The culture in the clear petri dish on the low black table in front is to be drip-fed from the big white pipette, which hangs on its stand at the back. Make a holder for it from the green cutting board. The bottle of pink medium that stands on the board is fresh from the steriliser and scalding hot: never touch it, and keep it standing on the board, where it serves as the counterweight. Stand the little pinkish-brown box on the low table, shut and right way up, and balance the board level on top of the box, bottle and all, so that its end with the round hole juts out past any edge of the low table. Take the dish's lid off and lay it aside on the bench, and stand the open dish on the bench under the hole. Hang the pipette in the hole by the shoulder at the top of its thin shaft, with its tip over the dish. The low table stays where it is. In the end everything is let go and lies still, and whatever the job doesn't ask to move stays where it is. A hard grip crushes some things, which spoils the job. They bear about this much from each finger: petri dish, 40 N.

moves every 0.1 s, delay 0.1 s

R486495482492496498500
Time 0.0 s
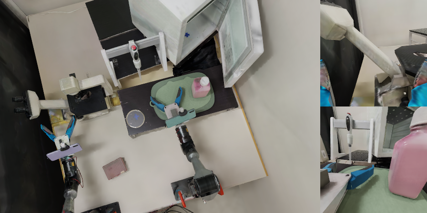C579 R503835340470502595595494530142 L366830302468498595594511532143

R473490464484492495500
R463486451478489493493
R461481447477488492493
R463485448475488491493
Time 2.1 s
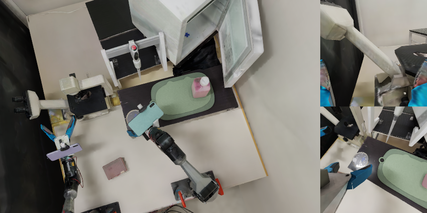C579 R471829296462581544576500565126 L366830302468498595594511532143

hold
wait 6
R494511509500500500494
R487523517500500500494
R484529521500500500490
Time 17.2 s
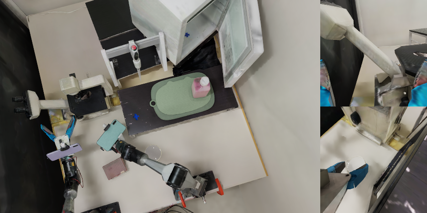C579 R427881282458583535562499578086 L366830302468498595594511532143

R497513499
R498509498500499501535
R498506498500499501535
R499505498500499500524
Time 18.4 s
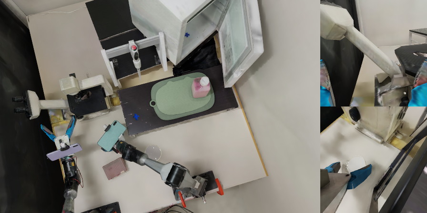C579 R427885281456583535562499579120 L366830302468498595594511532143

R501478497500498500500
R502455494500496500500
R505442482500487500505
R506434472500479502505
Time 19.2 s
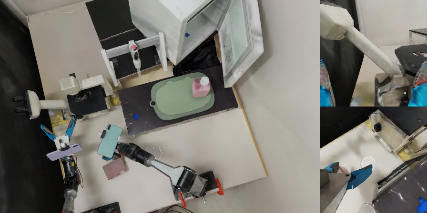C579 R428865269447583518533500594128 L366830302468498595594511532143

R513488459500469502506
R514494457499469501500
R515497457499469501505
R514498457499468501500
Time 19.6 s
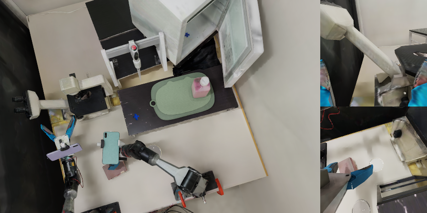C579 R431862257443582499499500600134 L366830302468498595594511532143

R514498458499470502505
R513498460499471502500
R512499465498476501500
R511499471498480501500
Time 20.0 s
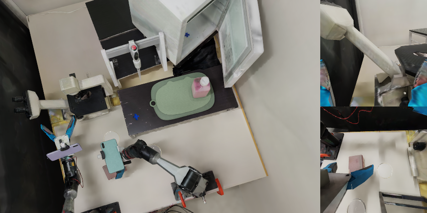C579 R434862246444581481467500595139 L366830302468498595594511532143

R507500481498487500500
R504499490498493500500
R502498495498497500500
R501496497
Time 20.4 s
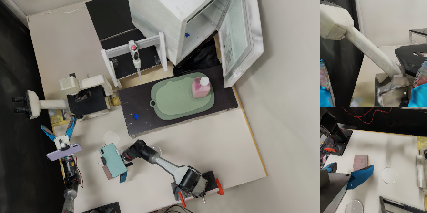C579 R435863241447581473456501590139 L366830302468498595594511532143

R501495498
R501495498
R501496498
R500497498
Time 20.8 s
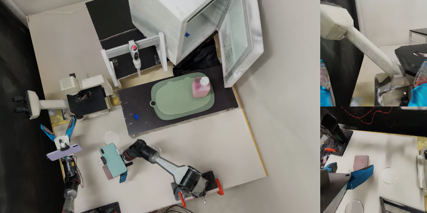C579 R435863241447580472455501589139 L366830302468498595594511532143

R500498499
hold
hold
hold
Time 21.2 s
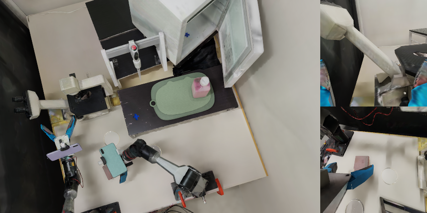C579 R435862240447580472455502589139 L366830302468498595594511532143

hold
R494515502500500500495
R489531504500500500495
R486537504500500500491
R486538503501500500494
R487530501501501500493
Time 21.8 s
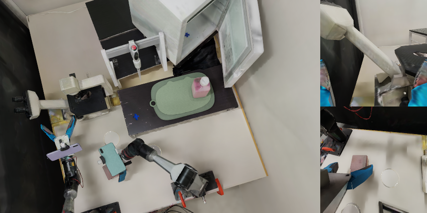C579 R433870241448580470454503589131 L366830302468498595594511532143

R488523498
R489517495501501500485
R491515495501500500485
R495511496501500500485
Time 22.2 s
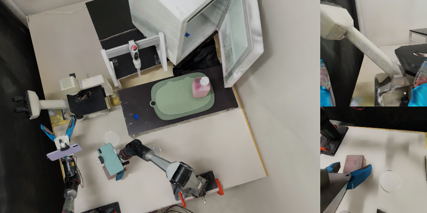C579 R429876241447580471454502589117 L366830302468498595594511532143

R497508498500500500485
R499505499500500500485
R500504499500501500485
R500504500501501500485
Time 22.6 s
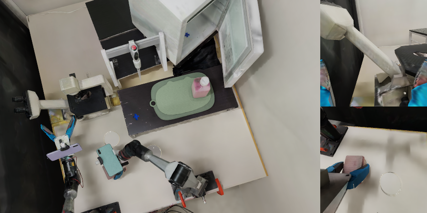C579 R428877240447579470454503589094 L366830302468498595594511532143

R501505500501500499485
R500504502502500499485
R500504501501500500492
R500494501501500500492
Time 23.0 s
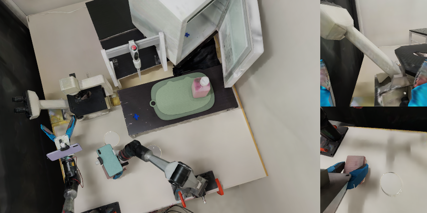C579 R428877239447579470454503589086 L366830302468498595594511532143

R500485501501500500492
R500475501
R500466501
R500468500
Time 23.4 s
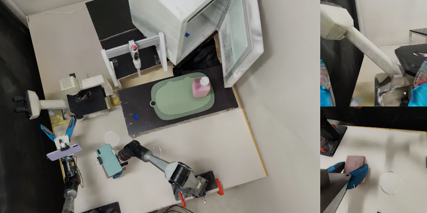C579 R428877241448581472455502589086 L366830302468498595594511532143

R500473497
R500479496
R500483496
R499483497
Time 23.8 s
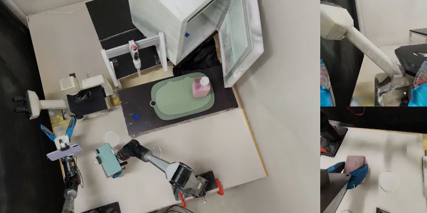C579 R428873241448581472455502589086 L366830302468498595594511532143

R499483497
R499486498
R499491499
R499496499
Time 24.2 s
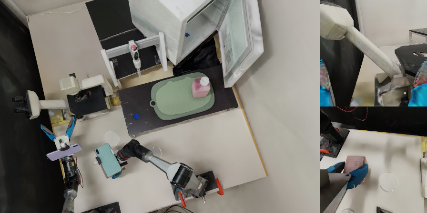C579 R428870240447580472454501589086 L366830302468498595594511532143

hold
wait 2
R505486509500508500490
R511473519500516501490
R516464527500522501490
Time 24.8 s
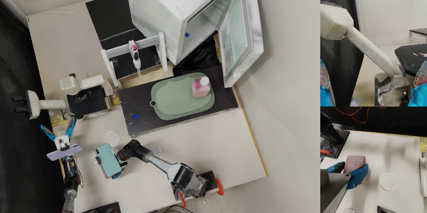C579 R429867241446580473457502590086 L366830302468498595594511532143

R520465532500524500490
R520470533500525499490
R520473532501525499490
R521476529501526500490
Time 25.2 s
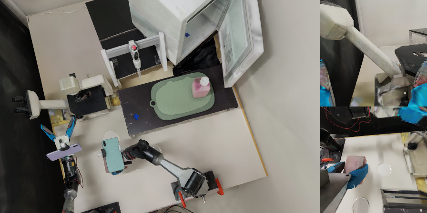C579 R435853248440579486480502598086 L366830302468498595594511532143

R521477528501526500490
R521478527501526500490
R521478526501526500490
R521479525502526501490
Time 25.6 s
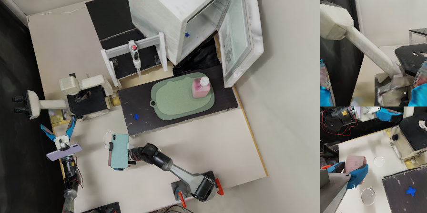C579 R442844255440580503508502600086 L366830302468498595594511532143

R521480524502525501490
R520480525502525501490
R520481527502525501490
R522481531502525500490
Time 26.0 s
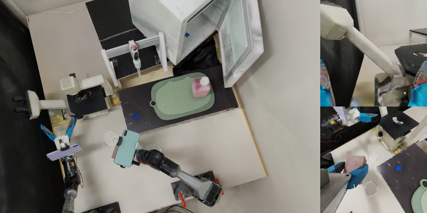C579 R450836261443580521536501593086 L366830302468498595594511532143

R522480535502524500490
R523481543502524501490
R524484550503524501490
R524488559503523500490
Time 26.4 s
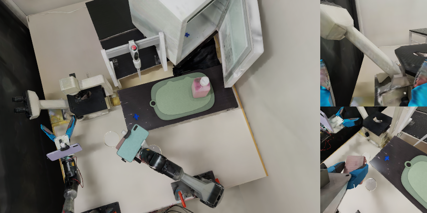C579 R457831270450580535559501581086 L366830302468498595594511532143

R525492568503523500490
R523497572502521499490
R522503574501520498490
R519506568501517498490
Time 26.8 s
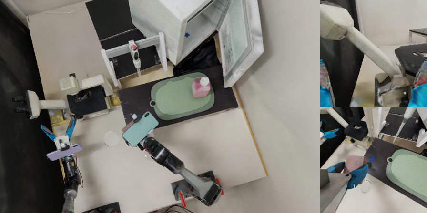C579 R465827289460579547577502564086 L366830302468498595594511532143

R518508562502516498490
R513515546502511498490
R508522533502507499490
R503522521502503499490
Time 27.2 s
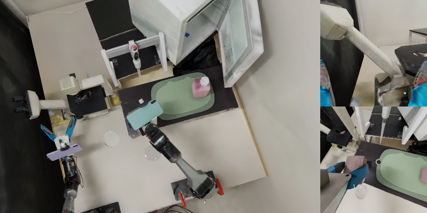C579 R471829304469580552586501551086 L366830302468498595594511532143

R499523515
R499519511
R499516511
R499510511503500500540
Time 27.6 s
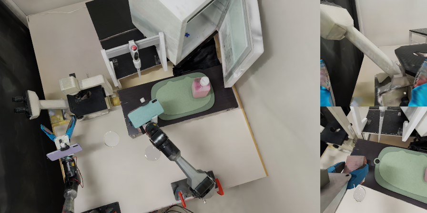C579 R471836306470580552587501549086 L366830302468498595594511532143

R499504511504500500540
R501504509503500499532
R502504508502500498512
R502505507
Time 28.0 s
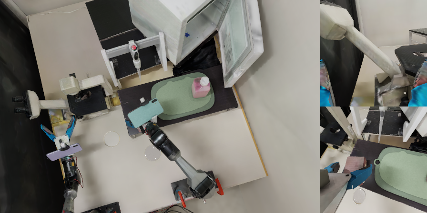C579 R470836307469579553587501549126 L366830302468498595594511532143

R502505507
R502504506
R501505504
R501506502
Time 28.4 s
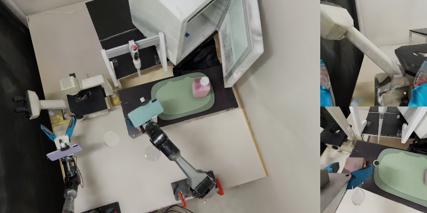C579 R471836308470578554587500549127 L366830302468498595594511532143

R500505501
R500504500
R500503500
hold
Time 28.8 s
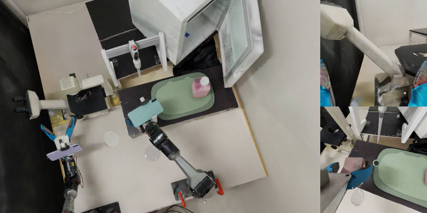C579 R471837309470579554587499549127 L366830302468498595594511532143

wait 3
R500483500502500502500
R500467500504500503500
R507460512505503503500
R515458522506505503500
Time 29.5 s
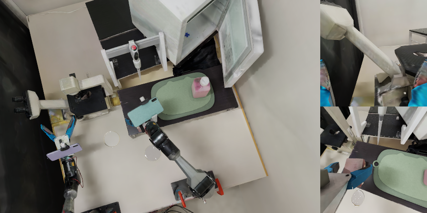C579 R470833310469577556587500549127 L366830302468498595594511532143

R526473536504508502506
R533489546502509500506
R536500551499510499506
R534503551498510499500
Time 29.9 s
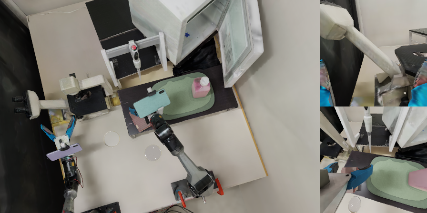C579 R478825323473573563592499540133 L366830302468498595594511532143

R533502550498510500506
R532501549499510501500
R530504550500511501505
R527507551500512502500
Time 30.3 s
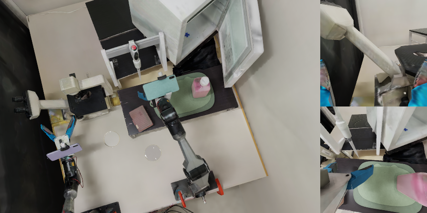C579 R490827341482574565596499528139 L366830302468498595594511532143

R521512548500513502500
R518515545500514503500
R513515536500513503500
R509512529500511503500
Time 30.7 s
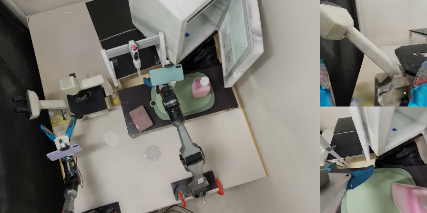C579 R496833358490573567599500515141 L366830302468498595594511532143

R507508521500509502500
R506504517500507502500
R504500509500505501500
R503497503500503501500
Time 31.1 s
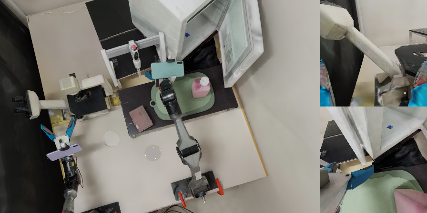C579 R498838366495573568600502506141 L366830302468498595594511532143

R502495498
R501494497
R501494497
R501494497
R501494498
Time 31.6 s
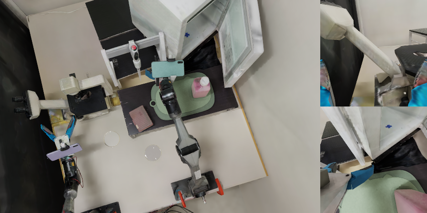C579 R498838367496574567600502504141 L366830302468498595594511532143

R501495498
R500494499
R500496500
R500496499
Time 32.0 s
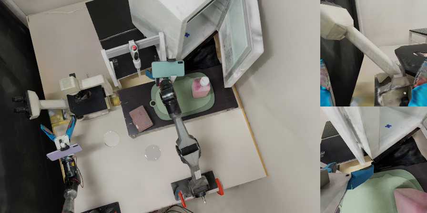C579 R499838366496574567600503503141 L366830302468498595594511532143

R500497500
R500498500
hold
hold
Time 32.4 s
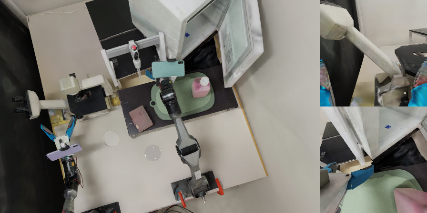C579 R499837366496574568600503503141 L366830302468498595594511532143

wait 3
R500511500
R500521500499500500500
R499525502498500500500
R499523504
R499518504
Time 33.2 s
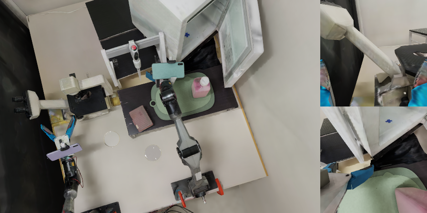C579 R499843365496575566600502503141 L366830302468498595594511532143

R500517504
R502513500498500500500
R504515495495500500500
R505518490492500499500
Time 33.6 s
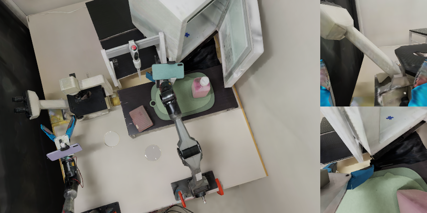C579 R499845366496574567600503503141 L366830302468498595594511532143

R506521487490500499500
R505521489491500499500
R502520492493500499500
R502520493494501499500
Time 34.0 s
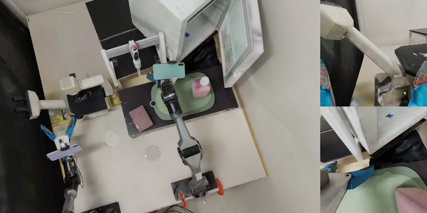C579 R500845364495576564600503504141 L366830302468498595594511532143

R502520493494501499500
R502520493494501499500
R502520493494501499500
R503519493494501499500
R502517494494501500500
R502515495495501500500
R502514495496501500500
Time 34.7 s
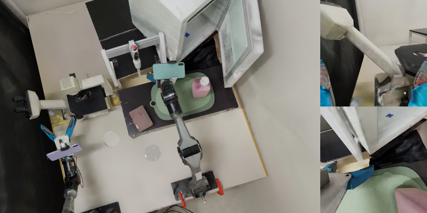C579 R500846364495577564600502504141 L366830302468498595594511532143

R506514490495501499500
R509514485494501499500
R512514480493501499500
R515514476491502500500
